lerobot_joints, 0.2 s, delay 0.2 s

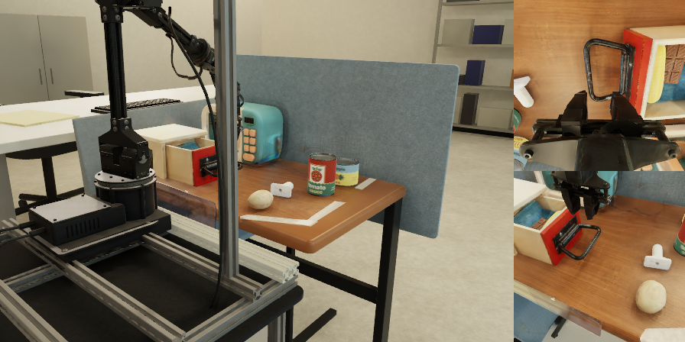R joints 8 0 28 3 52 5, 280 42 110, 9 7 -99, -1 100 7, 23. Camera -376 -651 321, 71 65 -29, 68 -74 0
{"j1.pos": 8.4, "j2.pos": -0.1, "j3.pos": 28.4, "j4.pos": 2.7, "j5.pos": 52.5, "j6.pos": 5.3, "grip.pos": 47}

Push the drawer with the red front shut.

{"j1.pos": 2.1, "j2.pos": 9.9, "j3.pos": 32.3, "j4.pos": 0.2, "j5.pos": 42.7, "j6.pos": 1.0, "grip.pos": 4}
